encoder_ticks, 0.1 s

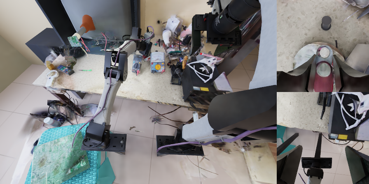R joints -12 85 111 -87 -6 -10, 276 -224 324, 51 1 -86, 0 -100 0, 87. L joints -12 159 143 -21 31 20, 648 -42 49, 56 -65 -51, -75 -66 2, 32. Camera -76 0 568, 56 4 -83, 4 -100 -2
1913,3011,3313,1062,1977,1931,87,1906,3862,3680,1814,2403,2270,32

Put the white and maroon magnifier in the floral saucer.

1913,3011,3313,1062,1977,1931,87,1899,3871,3667,1868,2406,2277,0
